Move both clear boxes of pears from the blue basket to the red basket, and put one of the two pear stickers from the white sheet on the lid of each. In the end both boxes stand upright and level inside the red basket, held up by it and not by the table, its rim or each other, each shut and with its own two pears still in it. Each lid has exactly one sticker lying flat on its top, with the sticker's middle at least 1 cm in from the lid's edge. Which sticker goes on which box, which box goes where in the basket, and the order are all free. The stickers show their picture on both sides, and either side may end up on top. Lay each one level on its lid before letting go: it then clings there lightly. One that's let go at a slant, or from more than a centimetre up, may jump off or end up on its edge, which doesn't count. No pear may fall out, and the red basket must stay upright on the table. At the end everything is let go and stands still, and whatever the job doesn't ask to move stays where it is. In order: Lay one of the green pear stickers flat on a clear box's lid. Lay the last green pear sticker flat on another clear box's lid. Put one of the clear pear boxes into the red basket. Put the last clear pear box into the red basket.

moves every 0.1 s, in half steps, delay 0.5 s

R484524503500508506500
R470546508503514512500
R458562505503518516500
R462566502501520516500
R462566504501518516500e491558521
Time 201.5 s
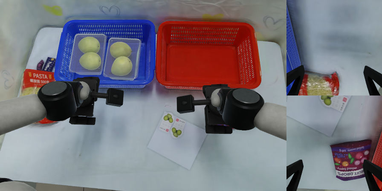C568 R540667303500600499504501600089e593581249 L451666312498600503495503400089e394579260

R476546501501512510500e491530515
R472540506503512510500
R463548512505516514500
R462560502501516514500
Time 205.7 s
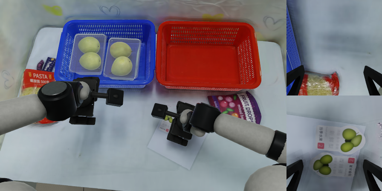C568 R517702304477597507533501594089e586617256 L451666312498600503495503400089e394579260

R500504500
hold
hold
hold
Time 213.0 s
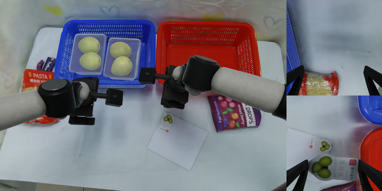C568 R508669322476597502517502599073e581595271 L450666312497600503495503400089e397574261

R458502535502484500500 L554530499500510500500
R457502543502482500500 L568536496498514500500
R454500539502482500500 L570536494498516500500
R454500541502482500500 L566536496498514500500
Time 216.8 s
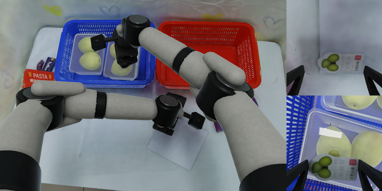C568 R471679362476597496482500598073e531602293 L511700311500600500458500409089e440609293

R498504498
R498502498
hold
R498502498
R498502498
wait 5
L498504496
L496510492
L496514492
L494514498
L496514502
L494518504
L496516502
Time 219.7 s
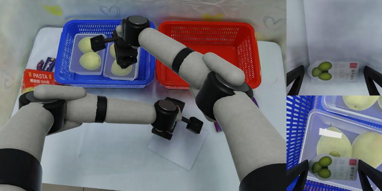C568 R471680362476597496481500598072e531602293 L510704308500600499458499409088e440612292

L498500504502498500495
L500500504502500500495
L500498506502500500495
L498498506502498500495
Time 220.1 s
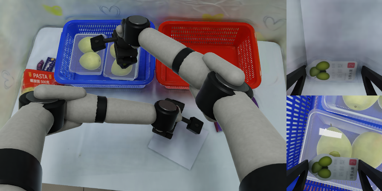C568 R471680362476597496481500598072e531602293 L510704308500600499457499410081e440612292

L498500504502498500495
L500500504502498500495
L500498504502500500495
L500500504502500500495
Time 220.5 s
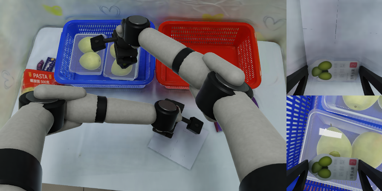C568 R471680362476597496481500598072e531602293 L510704308500600499457499410075e440612292

L500500504502500500508
hold
L498500504
L498500504
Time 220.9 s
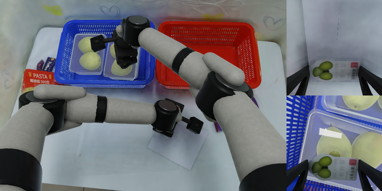C568 R471680362476597496481500598072e531602293 L510704308500600499457499410071e440611292

L500500500
hold
hold
hold
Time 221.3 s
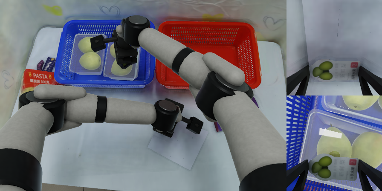C568 R471680362476597496481500598072e531602293 L510704308500600499457499410071e440611292

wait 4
R500510500
R500518500
R500520500 L478484505
R500518502 L458468509498498500500
R498508504 L439458516
R498502502 L435456516
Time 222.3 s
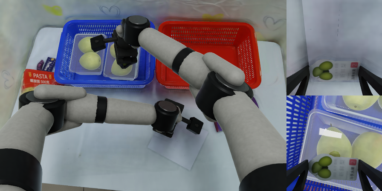C568 R471680362476597496481500598072e530602293 L510704308500600500457500410071e439611292

L439452514498496500500
R500502502500502500514 L439452516
R502502504500502500508 L437454514
L437452514500496500500
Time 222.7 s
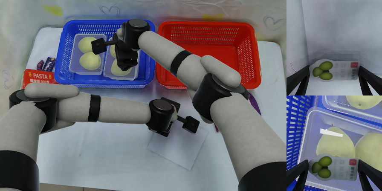C568 R471683362476597495481501598072e529603293 L505701309500600500458500409071e435608291

R502500502500500502508 L437452514
R502500502502500502508 L439452514498496500500
R502502502502502500505 L439452514
R504476504 L427444519498494500500
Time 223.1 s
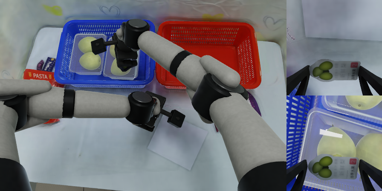C568 R471683362476597495481501598080e529604293 L493692311500600500459500409071e425598289

R504450502 L413436523498492500500
R526440500498506502500 L416444535500490502500
R550448497494510502500 L430458538500490502500
R570464494492514498500 L444468536498490500500
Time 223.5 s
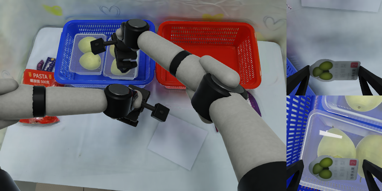C568 R470683362476597495480500598088e529603293 L481683313500600500460500408071e415588283

R577478489490516499500 L443478544498486500500
R575482485490516503500 L443484556500484500500
R577486485490516503500 L449488555500484500500
R583490485490518501500 L455494553498482500500
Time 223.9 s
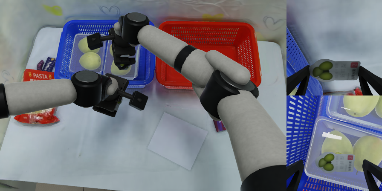C568 R470674360474596495481500598088e534600293 L466673319499600500464500407071e406577275

R581488485490518501500 L457500553496482498500
R577486483490516501500 L461502556496484498500
R567488488490514501500 L469504556496484498500
R558488490492512502500 L473506556498484498500
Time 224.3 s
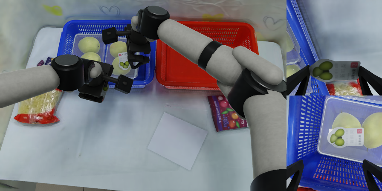C568 R483670357472595490490507599088e546598291 L456669329499600501473501404071e404575272

R546488491494512502500 L475506554498486498500
R528490494496508500500 L479512553496490498500
R514494499 L482518559496492498500
R504494500 L491516543498494498500
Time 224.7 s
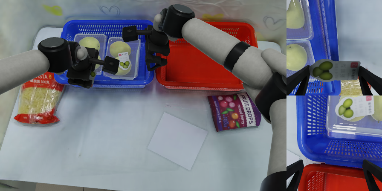C568 R497669354470594486500514599088e557596288 L446668341499600501486501401071e405577274

R502494502 L498522540
R502494500 L501524546
R502494500 L502518534498500498500
R500494502 L505518522
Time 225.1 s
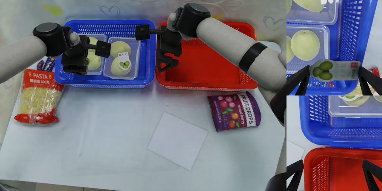C568 R504668352468594485505518598088e562594286 L439670353499600500497500400071e408581278

R502494502 L504516526
R502494502 L504516526
R502494502 L505514518
R502494500 L507510510
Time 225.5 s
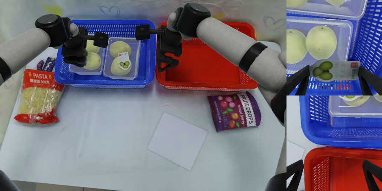C568 R504668352468594485505518598088e562594286 L437674363499600501500501400071e413587284

R502494500 L506506508
R502494502 L505504510
R502494502 L503506510
R502494502 L502506508
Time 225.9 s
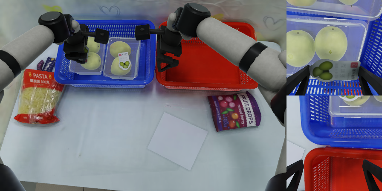C568 R504668352468594485505518598088e562594286 L437677368500600501500501400071e416590287

R502494502 L504506506
R502494502 L504504508
R504494502 L504504506
R504494502 L504502502
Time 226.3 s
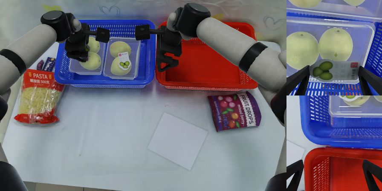C568 R504668352468594485505518598088e562594286 L437679370500600501500501400071e419592288

R502496500
hold
hold
hold
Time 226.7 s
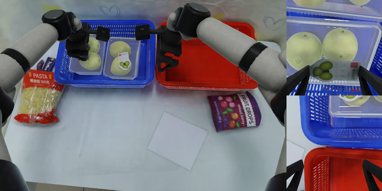C568 R504668352469594485505518598088e562594286 L437680372500600500499500400071e420594290

hold
hold
hold
hold
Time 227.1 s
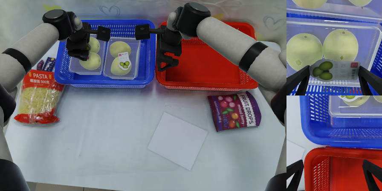C568 R504667352469594485505518598088e562594286 L437680372500600500499500400071e421594290

hold
hold
Le518478507
Le541458514
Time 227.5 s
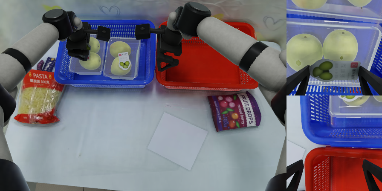C568 R505667352468594485505518598088e562594286 L438680372500600500499500400071e422594290

L502492508e543460513
L509480517506500500500
L511484513
L504496506
hold
Re490472503
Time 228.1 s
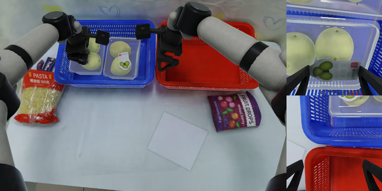C568 R505667352468594485505518598088e562594286 L436683370499600496499496400071e425591291

Re478446505
R503496510e466436506
R493488512
R489486511506498502500
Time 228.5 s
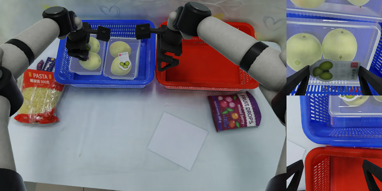C568 R505667352468594485505518598088e562593286 L437680372499600498499498400071e428588292

R492496504
R492500500
R496502502
R496502502
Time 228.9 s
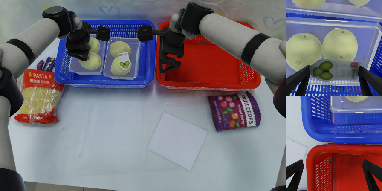C568 R506668351468593483507520598088e559586286 L437680372500600499499499400071e428588292

hold
R496502500
R496502502
hold
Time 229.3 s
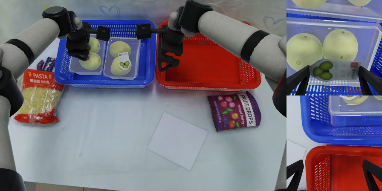C568 R505667352468594485506518598088e558584287 L437680372500600499499499400071e428588292

hold
R496500500500504502500 L500506500
R496500502498508504500 L500514500
R496502504498516504500 L500518498
R500506504498522504500 L500516498
R500508502496522506500 L500506502
R500506502496522506500 L498500504
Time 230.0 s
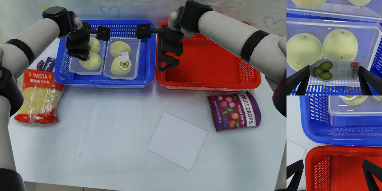C568 R505667352468594485506518598088e558584287 L437680372500600499499499400071e428588292

R502506502496522506500 L498498504502500500514
R500506500496520506500 L498498504502500500509
R502506502496522504500 L498500502500500500513
R502506502496522504500 L498500500500500500508
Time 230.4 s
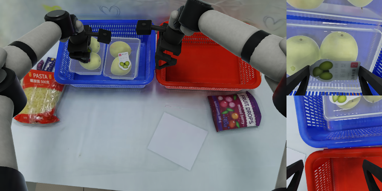C568 R504666354463592489517518597088e558585287 L438683371500600498500498400071e429590293

R500506502498522506500 L498472500500500500505
R500508502498522506500 L498444500
R502510500496522506500 L494432498500488494500
R502508500496520506500 L488436495501476488500
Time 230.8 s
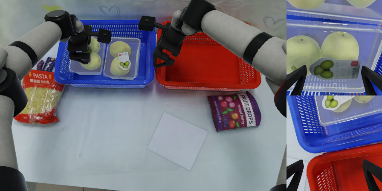C568 R503666355458590493530521593088e560587286 L438683372500600499500499400083e429589293

R502508502496520504500 L483466487499470484500
R502508502496522504500 L483486487497468482500
R500506500496522506500 L485496489499466482500
R500508500496522506500 L491494491501468482500
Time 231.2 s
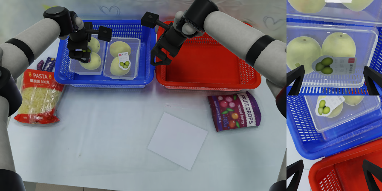C568 R502666356453588500543523587088e562589286 L439678372502600499500499400088e427587292

R504510502496522504500 L491494489499468480500
R502510500494520504500 L489494489499466480500
R500510502496520502500 L487494489499466482500
R500510504498522502500 L489494489499468482500
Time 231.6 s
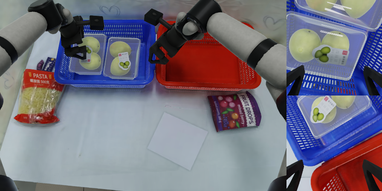C568 R502666358450586506554526580088e563592285 L438671370514599500521497402088e422582289

R496514504498522500500 L489494489499468482500
R498516504496522498500 L487494489499466482500
R498518506496520496500 L487494489499466480500
R492516506498520496500 L487494489499468480500
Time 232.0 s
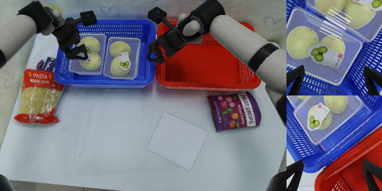C568 R502666359448584513565529570088e565596285 L438670368527596505542492409088e417582286

R492516506498520496500 L491496491499468482500
R493516508498520496500 L496496492499466484500
R493516510500520496500 L516502499499466486500
R491514513500520498500 L530506506497464488500
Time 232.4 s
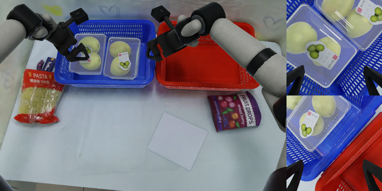C568 R502667361451585521576529558088e565600284 L438669366539591512560485421088e411583282

R491516511498520498500 L549510511495464490500
R491514511500522496500e477470513 L561512516498466492500
R491514511500522496500e467428518 L571512518498468492500
R499502518502518494500 L567514516498468492500
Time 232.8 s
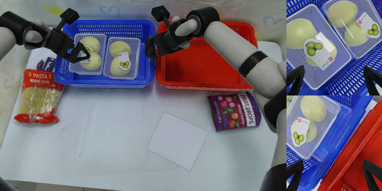C568 R502669364458587528585526546088e562603285 L438668365546586522574476438088e407584279

R500478530506512498500 L543508511500480494500
R493488516504510498500e468460508 L535504510500484494500
R492506504500510496500e464464508 L529502514500482496500
R495500508502508496500 L533502514500484496500
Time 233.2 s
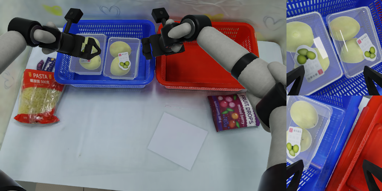C568 R500674364465588532591525532088e559603287 L447670367544584532587470460088e408588280

R489488515504508500500 L531504510500486496500
R493496508 L519502509500490496500
R496502504500504498500 L512500507500492496500e512488507
R496500504 L514498507502492498500e515484509
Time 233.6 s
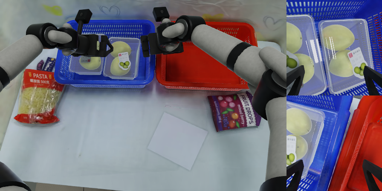C568 R501675367471589535595522522088e553593289 L455672369541583538591467476088e410593282

R496500504502504498500 L513496509502494500500
R498500504e480482501 L513490513502494498500
R496500504 L509494509502494498500
R493494508502502500500 L509498509502494498500e512486507
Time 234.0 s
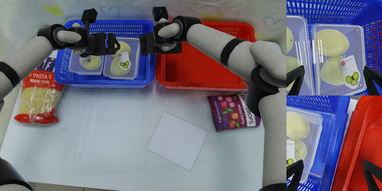C568 R500674369473589537596521518088e548589290 L461674371539582541592464484088e412595284

R492496506 L508498507500494498500e517480509
R494498504 L508494505
L507486512
L502490508
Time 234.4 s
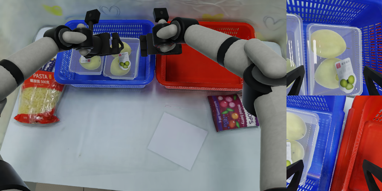C568 R501675369476590538597519515088e546588290 L463674371538582542592463488088e414594285

L502494504
L502494504
L502494504
L502494504
